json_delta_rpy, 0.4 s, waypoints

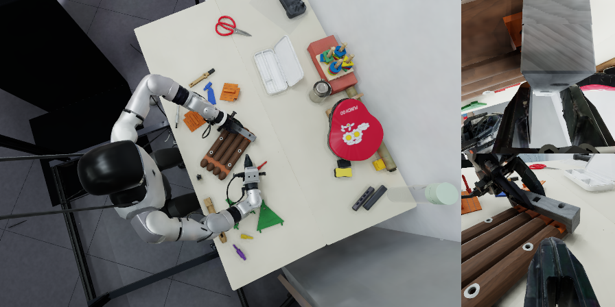R 363 -27 63, 25 95 -17, 97 -25 0, 0. L 378 91 52, 59 -46 -67, 79 53 33, 24. Camera 240 -160 1040, 7 17 -98, 93 -37 0

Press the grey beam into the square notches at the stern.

{"right": {"position": {"x": 0.0, "y": 0.1, "z": 0.1}}, "left": {"position": {"x": -1.0, "y": 0.7, "z": -12.3}, "rotation": {"roll": 0.4, "pitch": -0.4, "yaw": 0.0}, "grip": 0.14}}
